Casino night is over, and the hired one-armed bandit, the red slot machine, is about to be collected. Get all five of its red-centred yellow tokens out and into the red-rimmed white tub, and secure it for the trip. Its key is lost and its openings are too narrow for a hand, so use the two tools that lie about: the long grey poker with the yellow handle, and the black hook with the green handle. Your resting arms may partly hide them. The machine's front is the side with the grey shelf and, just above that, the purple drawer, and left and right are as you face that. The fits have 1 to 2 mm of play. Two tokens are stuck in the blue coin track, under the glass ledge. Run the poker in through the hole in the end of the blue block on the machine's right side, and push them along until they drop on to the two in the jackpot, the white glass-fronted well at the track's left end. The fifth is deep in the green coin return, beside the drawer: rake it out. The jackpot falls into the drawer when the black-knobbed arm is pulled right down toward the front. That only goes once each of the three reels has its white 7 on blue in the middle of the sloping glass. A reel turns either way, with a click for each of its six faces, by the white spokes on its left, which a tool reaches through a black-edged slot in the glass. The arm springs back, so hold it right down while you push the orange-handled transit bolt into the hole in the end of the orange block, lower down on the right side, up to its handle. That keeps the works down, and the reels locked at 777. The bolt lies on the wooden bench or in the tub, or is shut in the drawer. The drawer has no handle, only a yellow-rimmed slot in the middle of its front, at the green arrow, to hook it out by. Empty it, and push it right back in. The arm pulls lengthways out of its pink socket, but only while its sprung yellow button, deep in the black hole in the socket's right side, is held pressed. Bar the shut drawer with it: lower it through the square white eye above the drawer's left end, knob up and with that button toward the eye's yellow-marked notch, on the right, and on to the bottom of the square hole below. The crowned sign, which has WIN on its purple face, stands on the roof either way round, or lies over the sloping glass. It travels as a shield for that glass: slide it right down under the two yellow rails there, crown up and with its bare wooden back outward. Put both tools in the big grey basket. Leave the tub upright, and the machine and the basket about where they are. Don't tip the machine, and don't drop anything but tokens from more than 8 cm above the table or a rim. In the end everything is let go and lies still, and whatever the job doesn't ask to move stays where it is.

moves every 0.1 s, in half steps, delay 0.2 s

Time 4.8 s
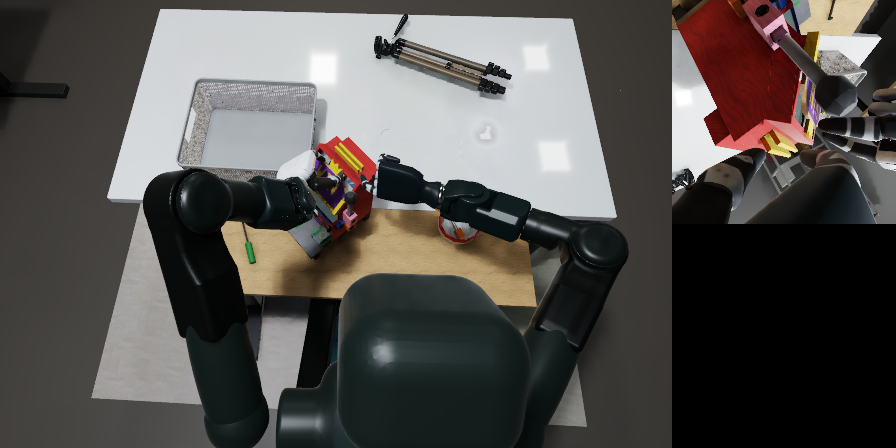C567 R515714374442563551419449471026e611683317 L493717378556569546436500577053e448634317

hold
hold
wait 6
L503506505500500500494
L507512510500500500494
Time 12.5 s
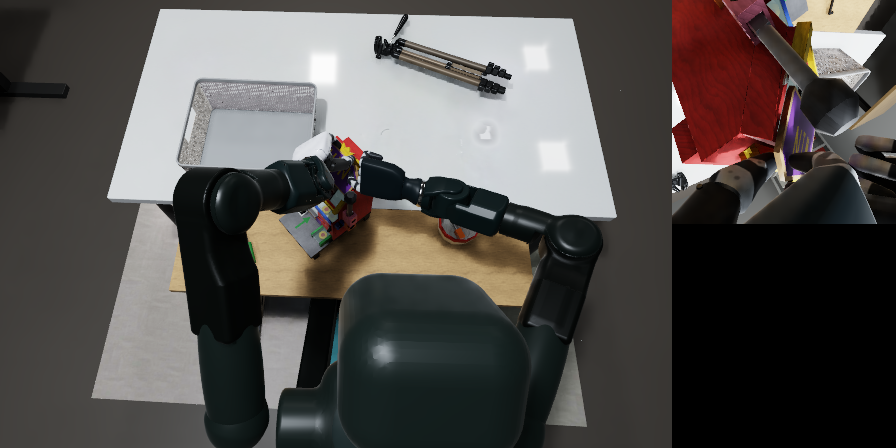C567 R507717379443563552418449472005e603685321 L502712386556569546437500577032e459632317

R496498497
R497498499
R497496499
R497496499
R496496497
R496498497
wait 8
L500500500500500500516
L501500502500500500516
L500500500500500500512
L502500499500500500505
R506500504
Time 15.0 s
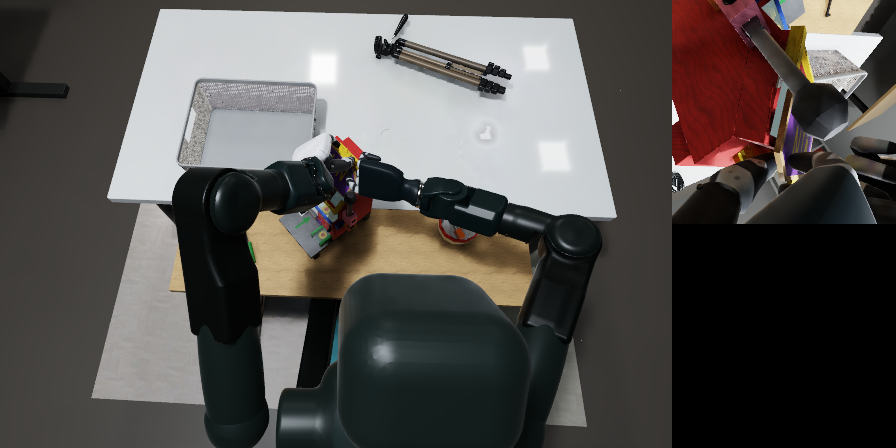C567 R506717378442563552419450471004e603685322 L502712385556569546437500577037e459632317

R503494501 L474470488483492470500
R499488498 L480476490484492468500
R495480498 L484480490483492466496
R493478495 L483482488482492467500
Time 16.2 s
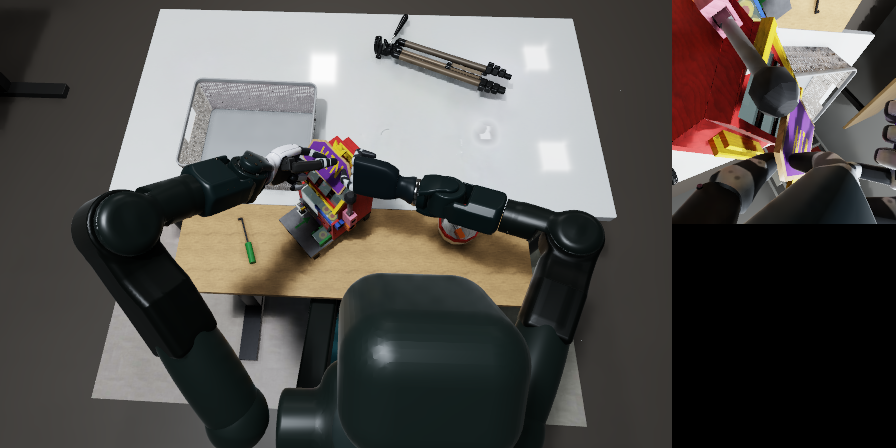C567 R503710376442563552419450470004e602681322 L493700374585540534448561560037e427632308

R505502502 L480484468482496464500
R504502503 L477484467481496465500
R504502503 L475484463482496467500
R504502503 L474482461482496467500
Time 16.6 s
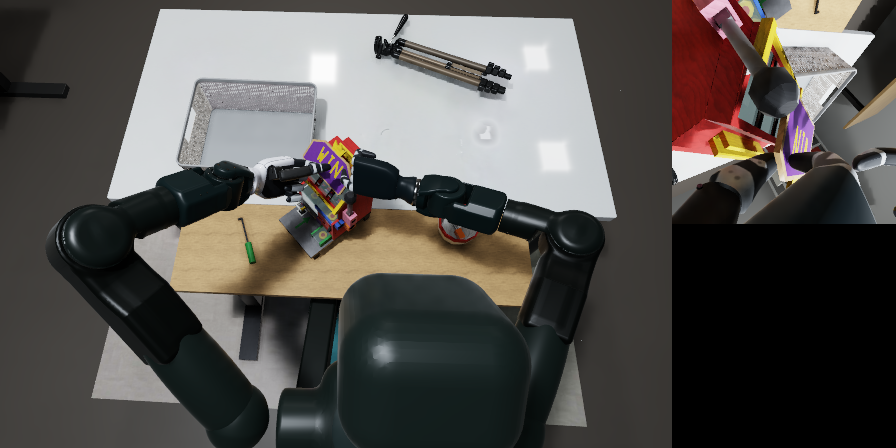C567 R503710376442563552419450470004e602681322 L491696366593521531465581548035e416636303

R504502503 L474482459482498469500
R504502503 L475482463482498473500
L480486472486498480500
L484488477490500485500
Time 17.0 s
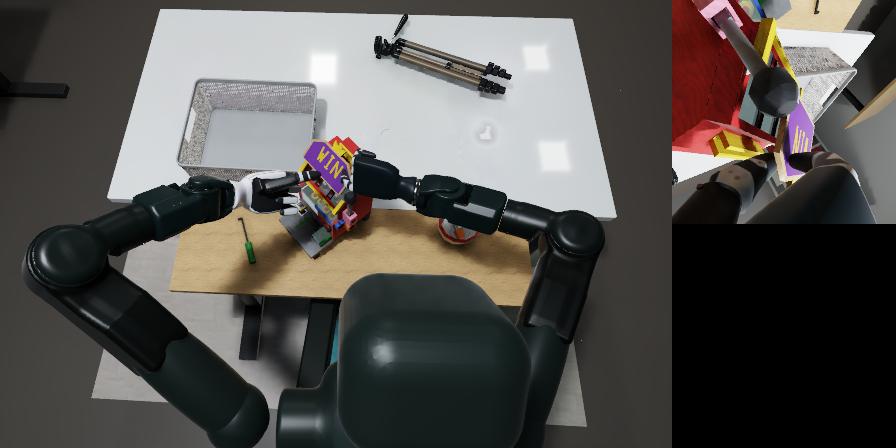C567 R503710376442563552419450470004e602681322 L487693359595506531482591538034e408640298

L486490480491500486500
L488492484493498490500
L489492487496498491500
L491492486496500491500
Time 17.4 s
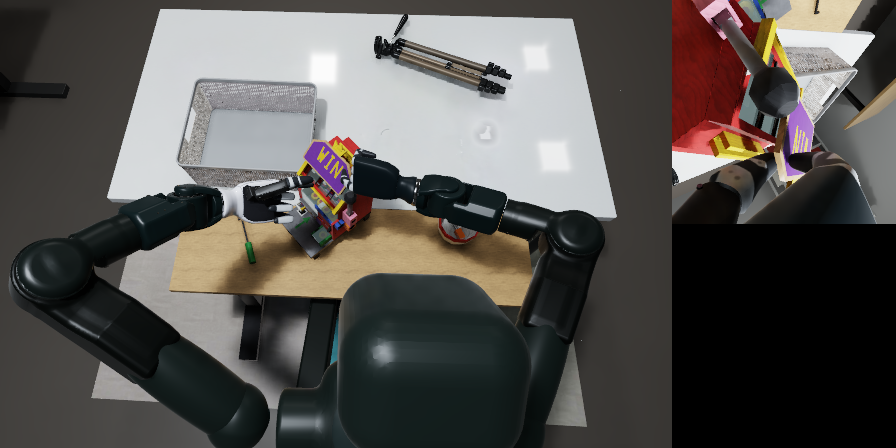C567 R503710376442563552419450470004e602681322 L485690355595497531493595530034e403642294

L491492486494500492500e495496489
L491494486494500492500e495496489
L493496490496500495500
L494496496
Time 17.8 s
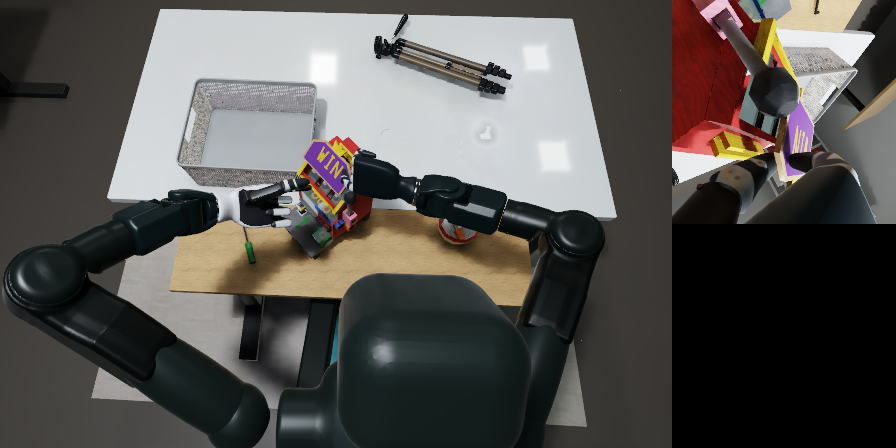C567 R503710376442563552419450470004e602681322 L483688352595492531499596527034e401643292

L496498497
hold
hold
hold
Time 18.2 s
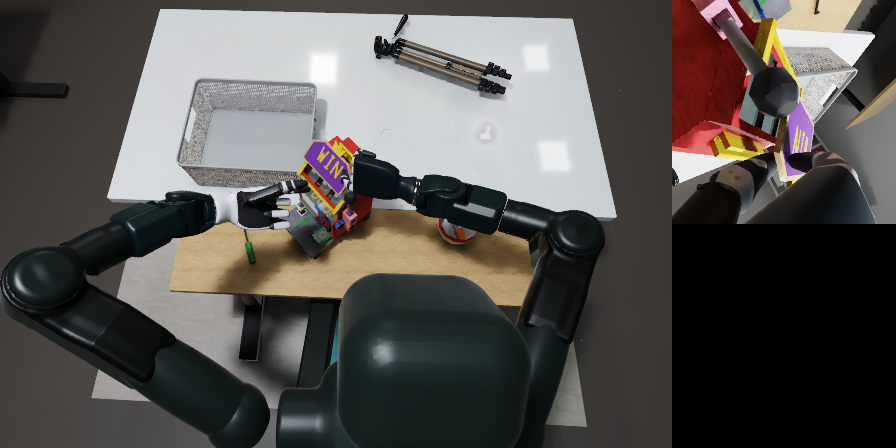C567 R503710376442563552419450470004e602681322 L483688351595491531501597525034e400643291

R494474483494500514500
R485448465490498529500
R486442462489496537500
R492460466487496533500
R500476473487496533500
R501480475488496535500
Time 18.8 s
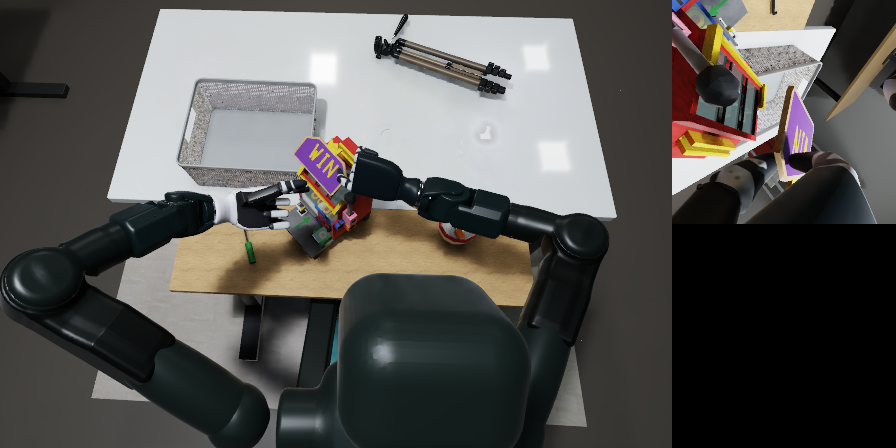C567 R500700370430554547430434473004e604683321 L482688351594491531501597525034e400643291

R508492480485496534500
R509502482485494534500e513582485
R514508487485494534500e508594480
R514524489483492533500
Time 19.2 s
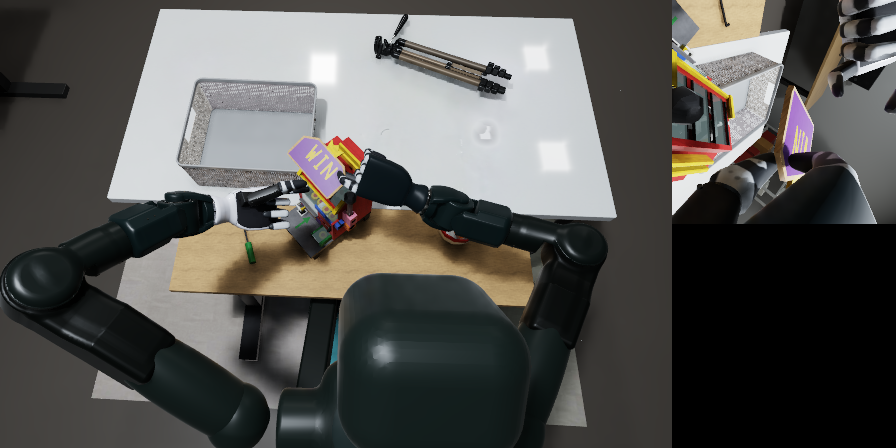C567 R500694365417539540449417477004e607691319 L482688351594491531501597525034e400643291

R512536488482492531500
R513526489483492533500
R514520487484492532500e492586475
R512518488485494529500e490582474
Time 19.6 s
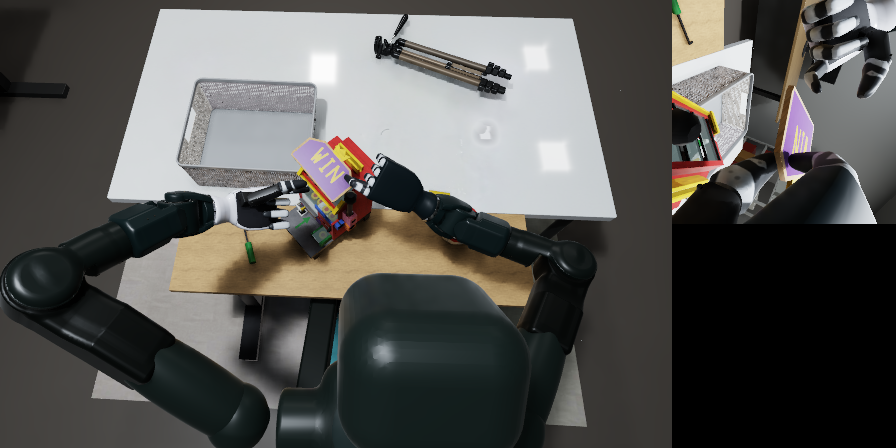C567 R503695363408523532471406482004e608706315 L482688351594491531501597525034e400643291

R505524488486496522500
R502522486489496519500
R504506485492496520500
R506504486491496522500
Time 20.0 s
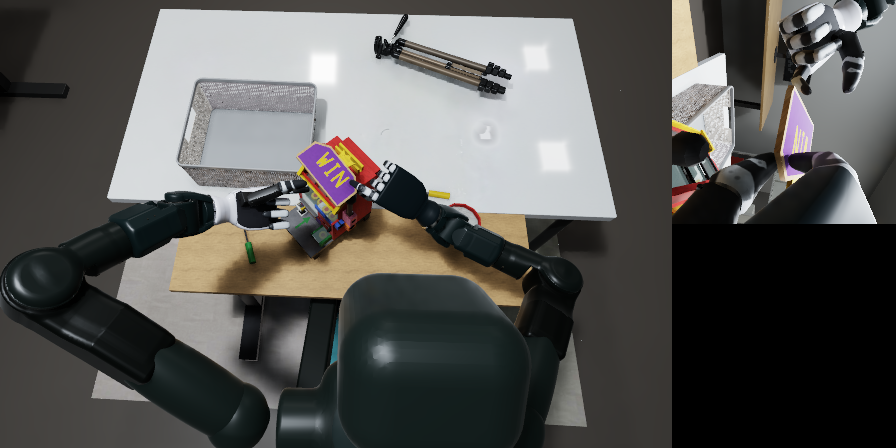C567 R505697361404510528486402489004e607717312 L482688351594491531501597525034e400643291

R504506489493496517500e486546480
R502506495495498509500e489534486
R498508496
R496508497
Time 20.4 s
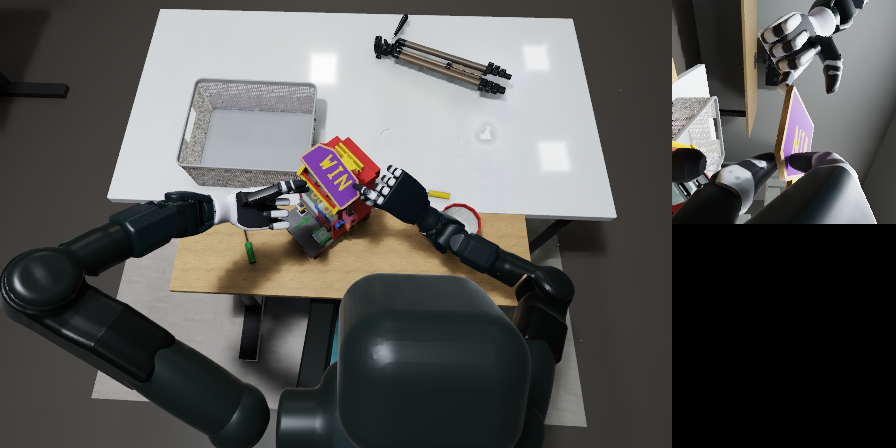C567 R506696358403498524500400493004e606724309 L482688351594491531501597525034e400643291

hold
hold
hold
L514504506501500502494
L526508512502500504494
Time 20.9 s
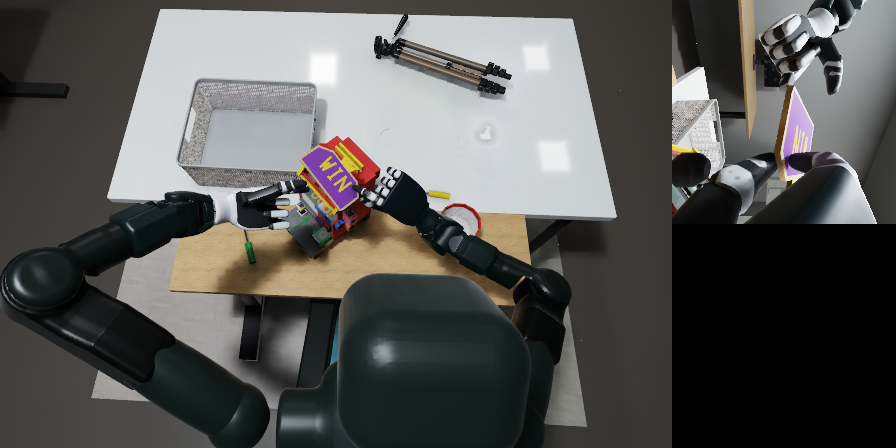C567 R506697358403498524501400495004e605725308 L482688351594491531501597525034e400643291

L527508509
L524508508
L520508510500500504500
L520508508
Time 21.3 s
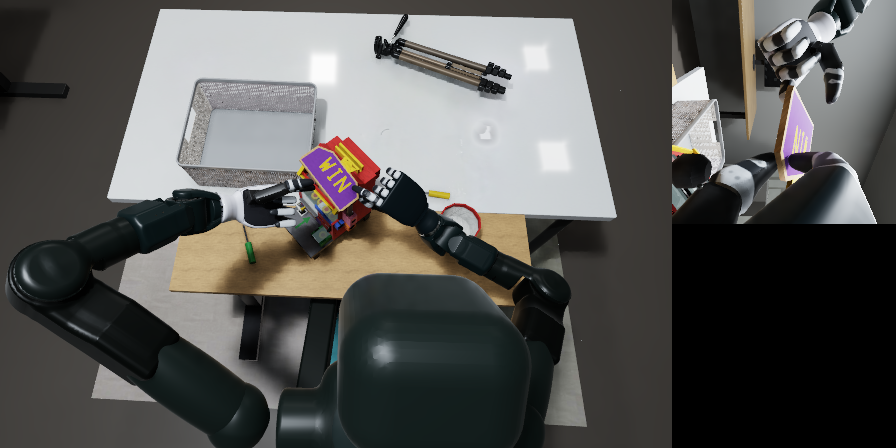C567 R506697358403498524501400494004e605726308 L486688352595491531501597526029e403642294

L514504506
L514504506
L513506509
L516508510
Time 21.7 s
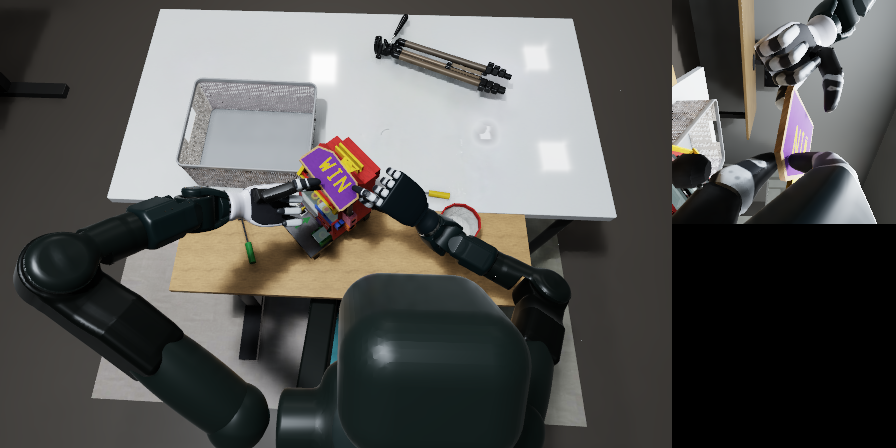C567 R506697358403498524501400494004e605726308 L489689353595493531499597525029e405641296

L513506509
L509504505
L504502505
L502502504502500499474
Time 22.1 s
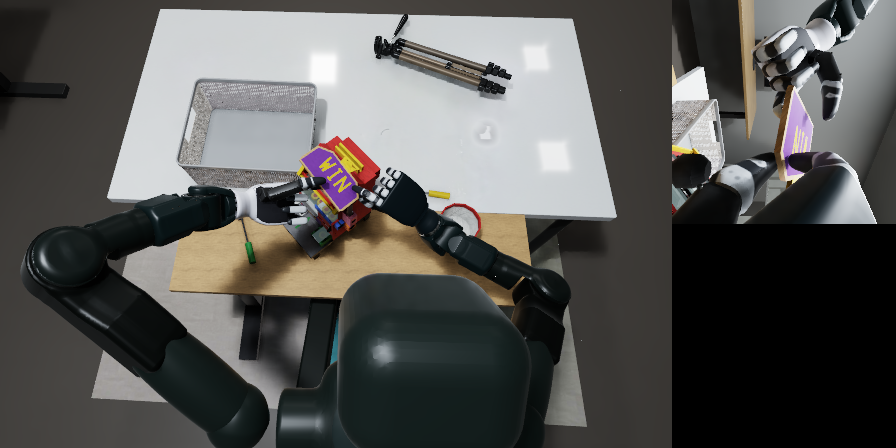C567 R506697358403498524501400494004e605726308 L491690354595493531499597525029e407641298

L502502504502500499474
hold
hold
hold
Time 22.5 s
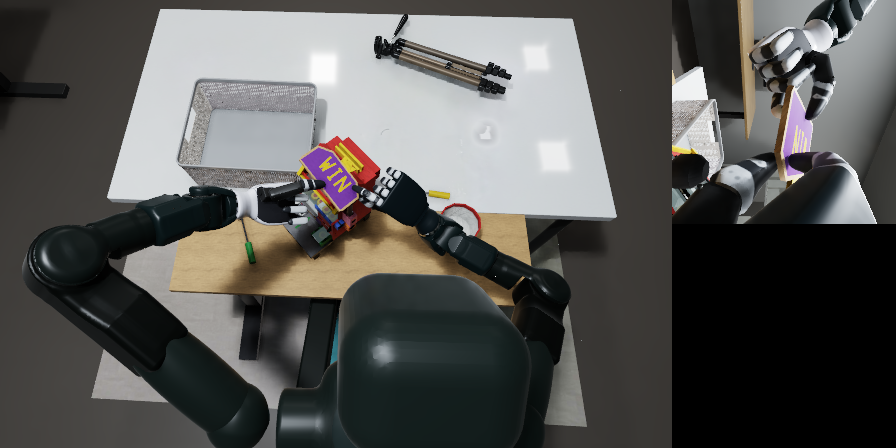C567 R506697358403497524501400494004e605726308 L491691354595493531499597525005e407642299

hold
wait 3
R500500500500500500526
R500500500500500500526
R500500500500500500514
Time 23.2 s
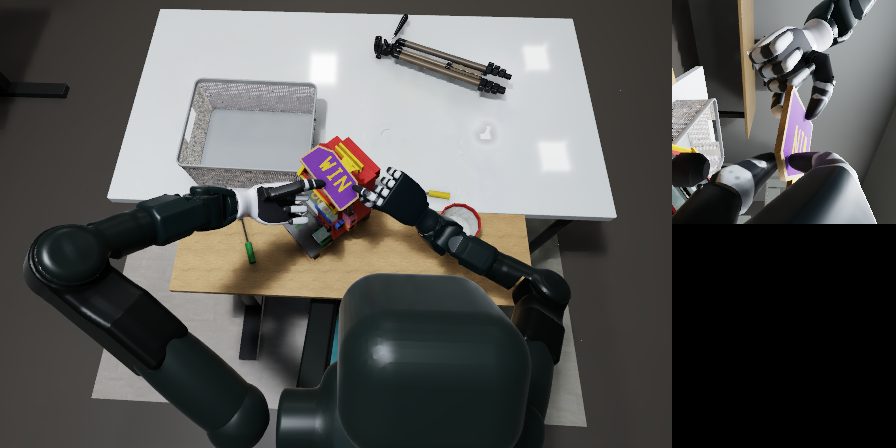C567 R506697358403497524501400494006e605726308 L491691355595493531499597525005e407642299

R500500500500500500505
hold
hold
hold
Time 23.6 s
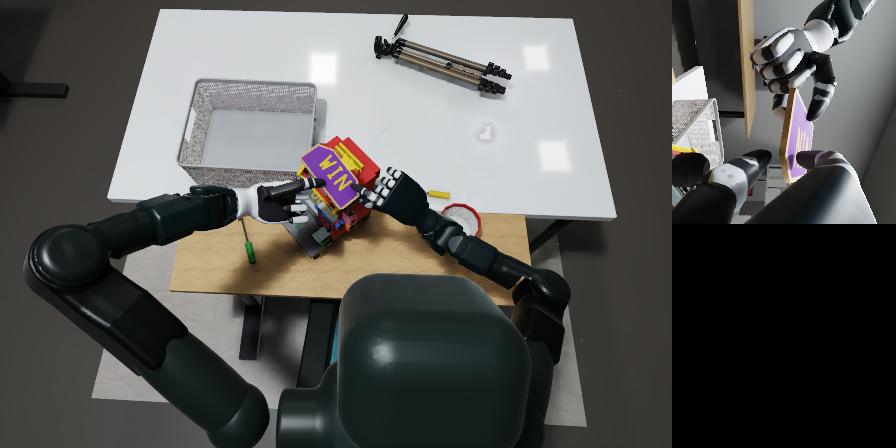C567 R506697358403497524501400494019e605726308 L491690355595492532499597526005e407642299

R526510494
R551520491497500499500
R566536508487504495500
R569542527476506492500
R558536527479508493500
R558534532478510491505
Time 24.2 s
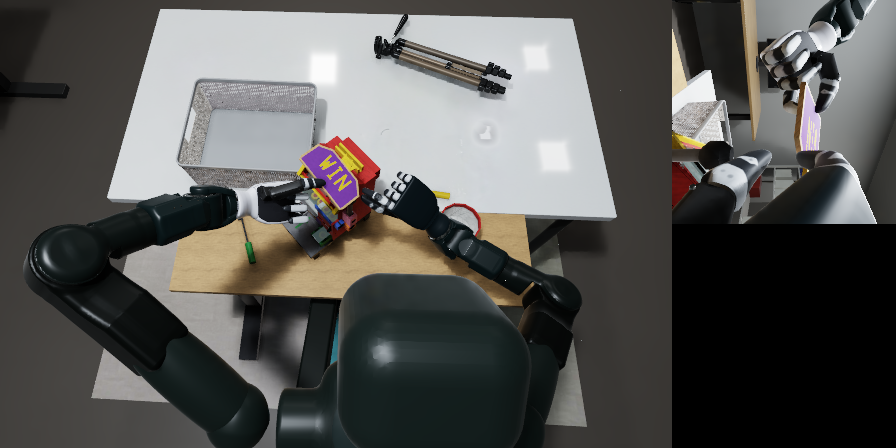C567 R513702358403500523500400501019e611725304 L491691355595493532499597526005e407642299

R557538535473508491505
R552534535478508491500
R553534536478510491505
R553538536475510490505
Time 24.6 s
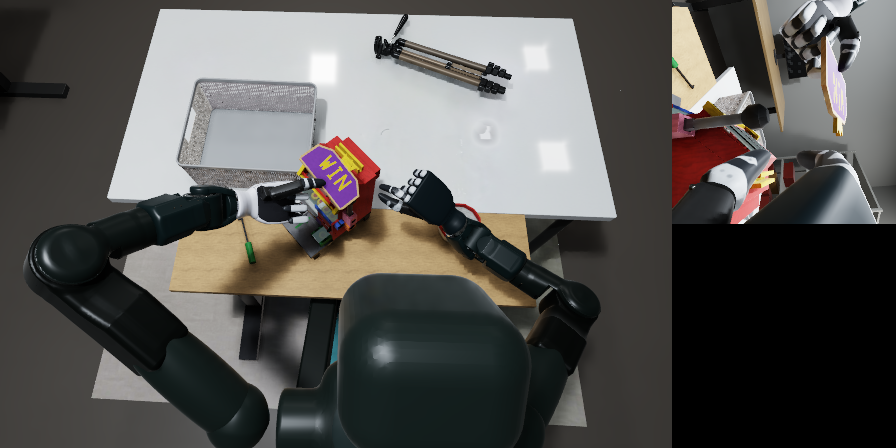C567 R523709364404510527495402518020e617723300 L491691355595493532499597526005e407642299

R547534533478508491500
R548534534477508489500
R549538536474510488500
R543528534480510490500
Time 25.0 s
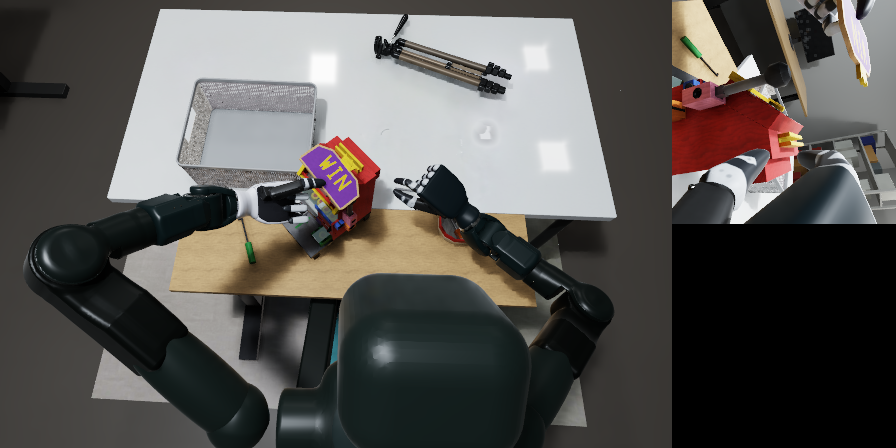C567 R531716370406519529492406533022e621720299 L491691355595493532499597526005e407642299

R542526535480510490505
R544534536477510489505
R538526533482508491500
R538526533480510490505
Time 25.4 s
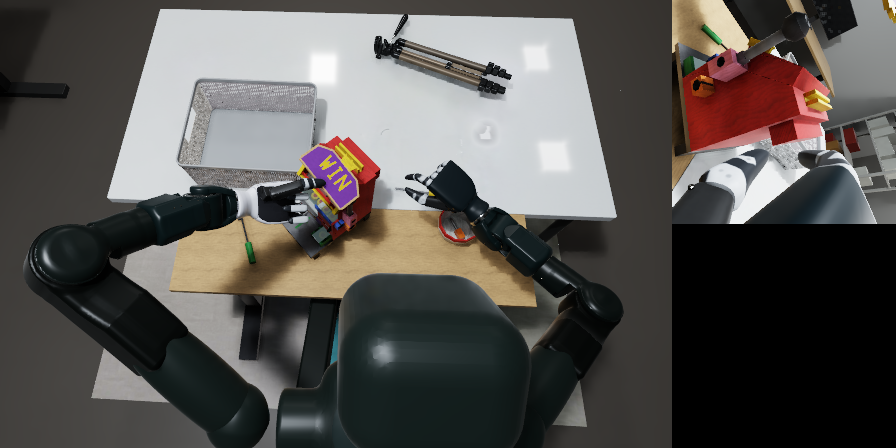C567 R540726377411533530487416553023e623716298 L491691355595493531499597526005e407642299

R540534536474512488505
R533522531482510491500
R533520531482512491500
R538532533475514490500
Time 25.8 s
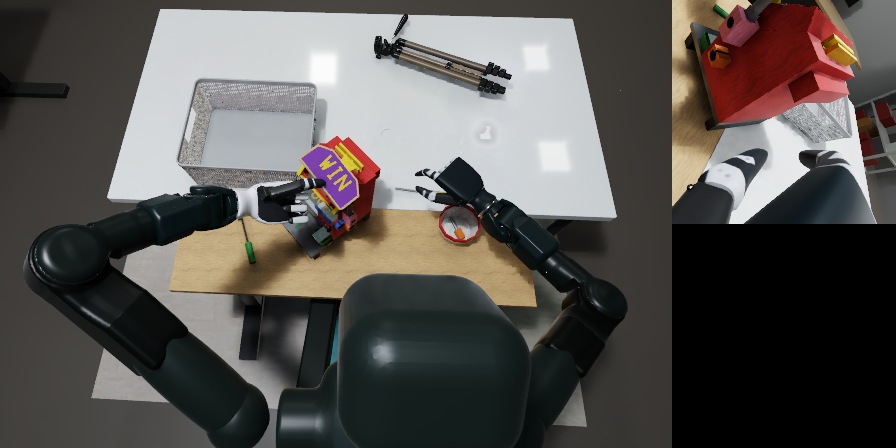C567 R548735383416545530486428567024e624713299 L491691355595493531499597526005e407642299

R528522526483510493500
R527522529482512491505
R531536532474516488505
R537540535471520485505
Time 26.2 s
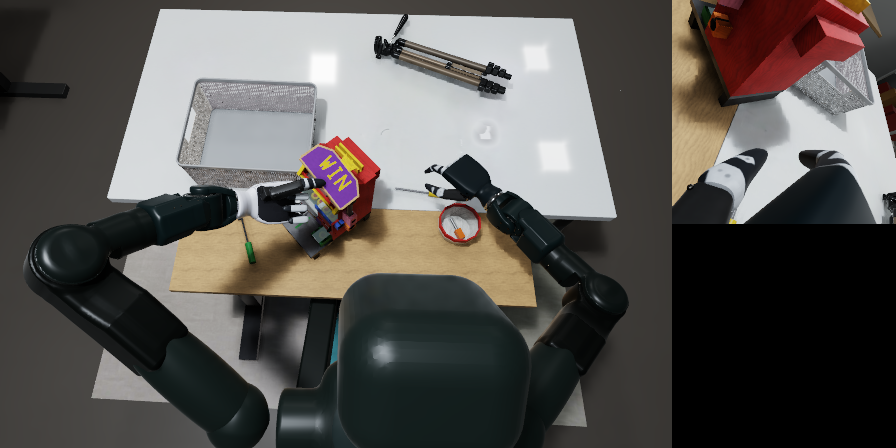C567 R555742387421555529487440579025e623711301 L491691355595493531499597526005e407642299

R529540533469518486505
R523538529472516487505
R518538529472518487500
R514542524472518487500
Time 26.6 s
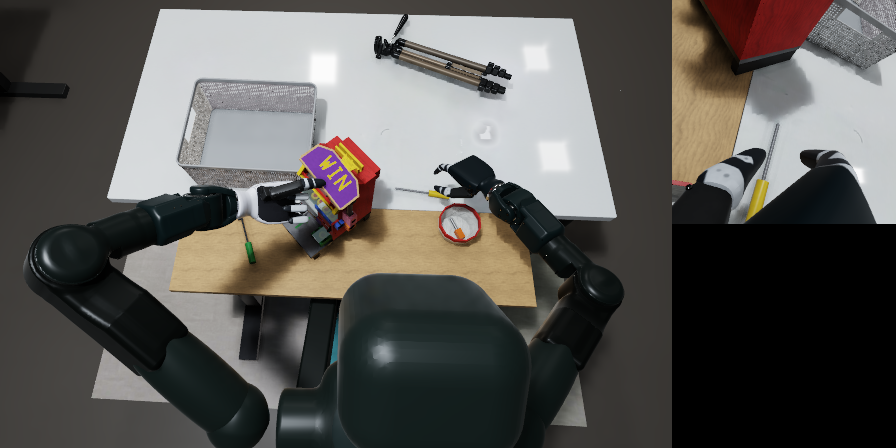C567 R563752391431567525492458591027e621709305 L491691355595493531499597526005e407642299

R508544521473518486500
R503546516473516486500
R497540512477512489500
R494530514483510493500
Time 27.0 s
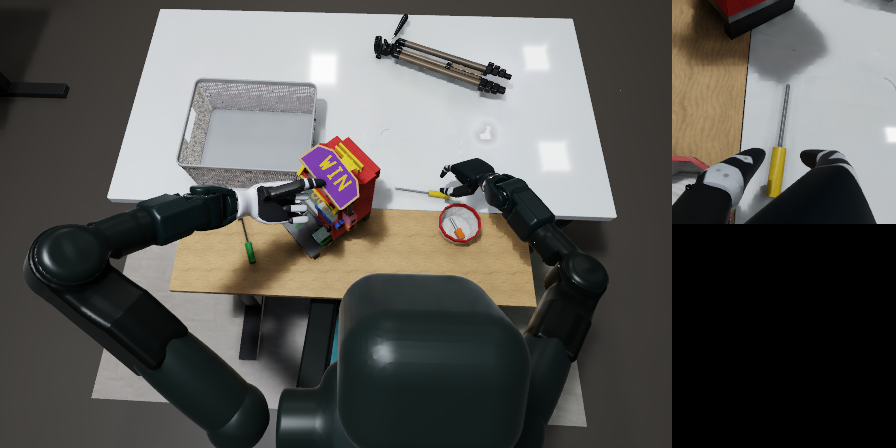C567 R570764394443581517503482598027e613708311 L491691355595493531499597526005e407642299

R492522511488508493500
R492520506490508494500
R492516506494506496500
R494514505494504496500
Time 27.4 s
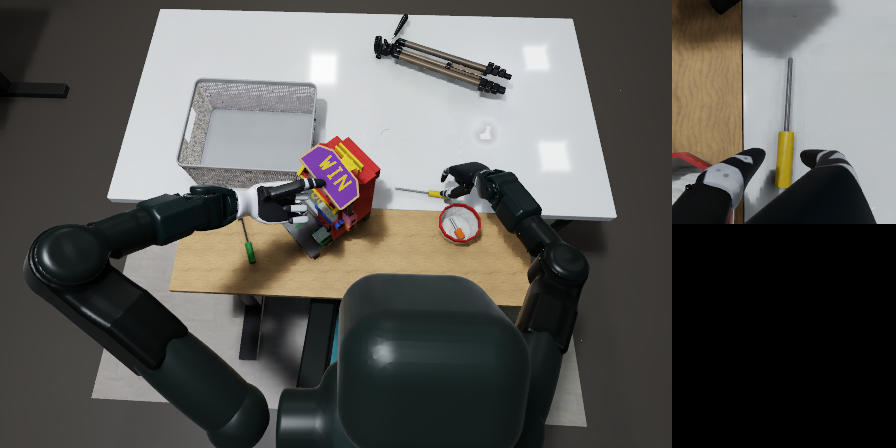C567 R572771395450586510510494599027e606708316 L491691355595493531499597526005e407642299

R495512504494502496500
R494510505494502496500
R493508504494502496500
R493508504495502498500
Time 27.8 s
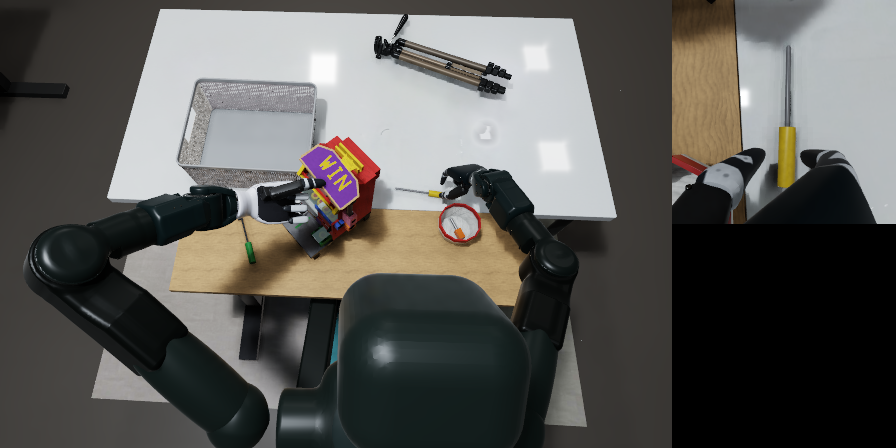C567 R573775396453588508514499599028e603709318 L491691355595493531499597526005e407642299

R493504504
R493500504
R495498503
R495496503
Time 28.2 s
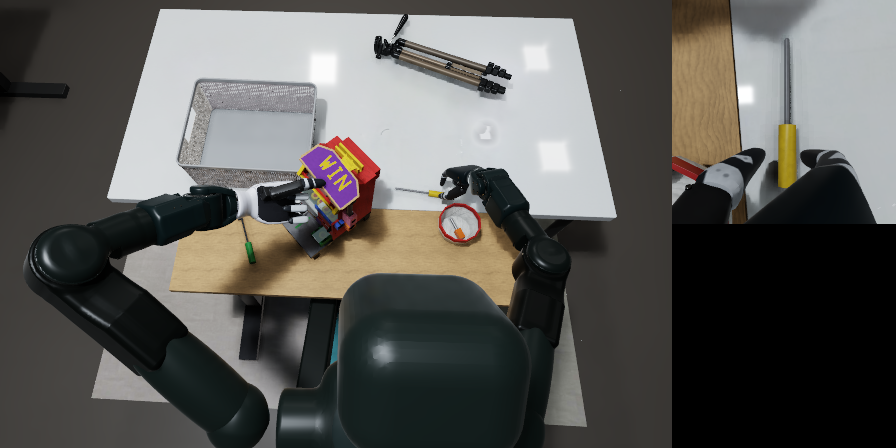C567 R573777396455589506516502599028e600709319 L491691355595493531499597526005e407642299

R495496503
R496496502
R496496502
R496496502
R497496504
R499496503
R496496502
R496496502
R497496504
R497496504
R496496502
R496496502
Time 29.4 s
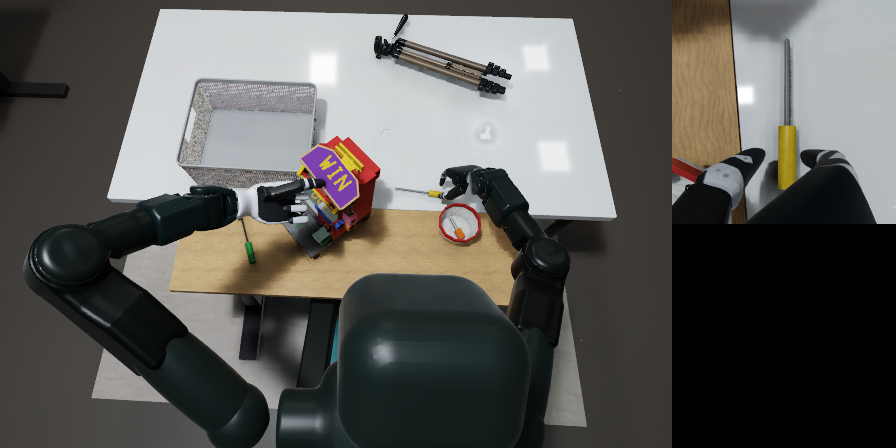C567 R572777396455589505516502599028e599709319 L491691355595493531499597526005e407642299

R496496502
R497508504 L471510501511500504500
R497518504 L444520503521500507500
R495524504 L429522510523496507500
R493528504 L430522512527498509500
R494534501 L430520512532502511500
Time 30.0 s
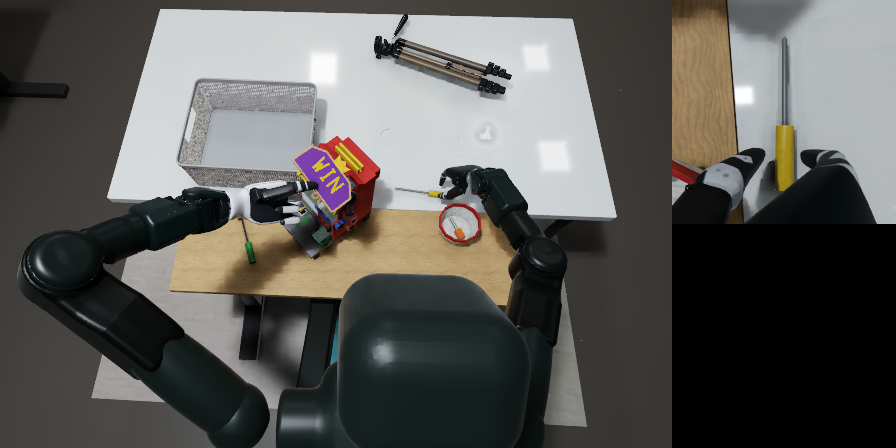C567 R572778397454589506516502599028e598710320 L486693355596493529496593536005e404644296

R495534498 L437514513535502512500e463534474
R495530498 L443510516535502512500e468534476
R493518499 L452504516535504512500
R493508499 L454504516536502514500
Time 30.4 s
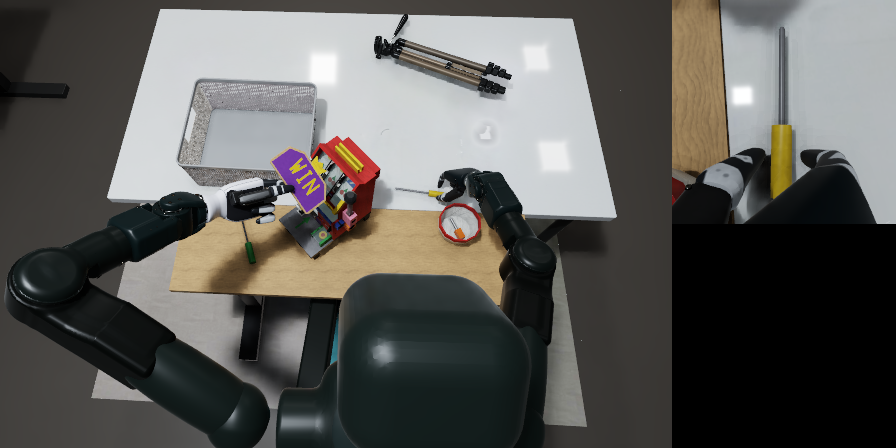C567 R572783397454589506516502599028e595713320 L474697356597496524490582557005e397648292

R496502500502500499469 L457502512536502514500
R498502501502500499469 L455502513536502514500
R500480500500498500488 L454506511537500516500
R501460502500500500488 L453508509535496516500e473532473
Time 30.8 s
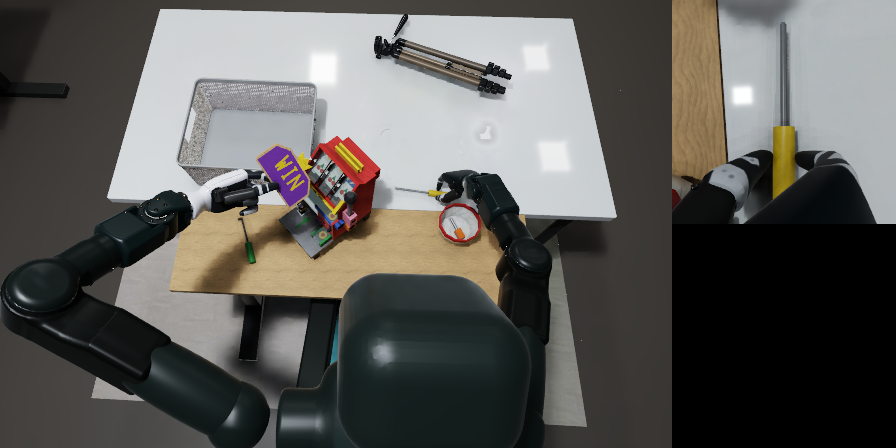C567 R572785397454589506516502599017e593714320 L467697358598500519486565574005e394652289

R502440504502500499488 L453512508534494515500e472536469
R504424509 L447512506534494515500
R499414512 L447520501532492516500
R497410512 L449516500534492515500
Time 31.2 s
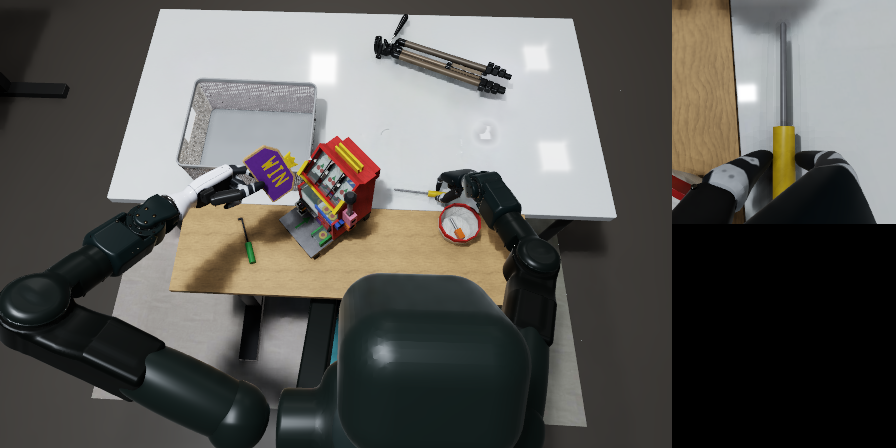C567 R570780395455589503514504599017e597711320 L458699360598508519479538590005e390657284

R499438512 L453520494533492517500e476534465
R503466510 L452524492533490517500e475536463
R503488505 L448528490532486516500
R501494502 L452534483528488517500
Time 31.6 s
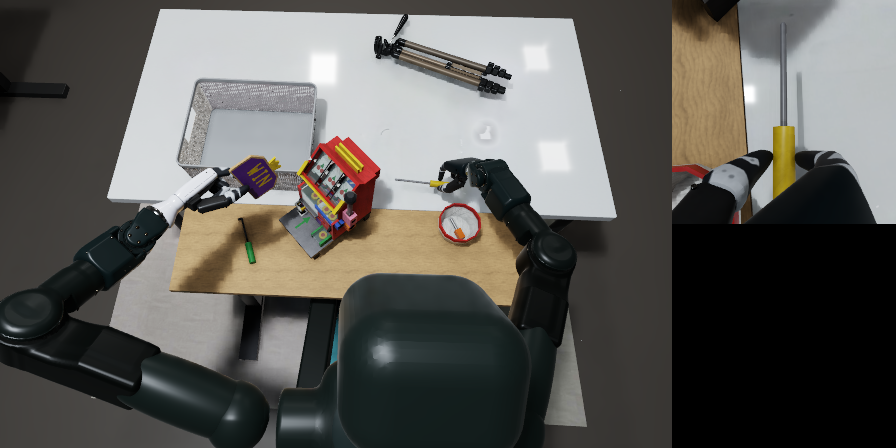C567 R570768396455589505514502599017e601705320 L450701360596515526473510596005e386661279

R499494503 L455532480528488515500
R499494503 L455532480529488515500
R501496502 L456542477527486518500
R501496502 L455548475524484517500
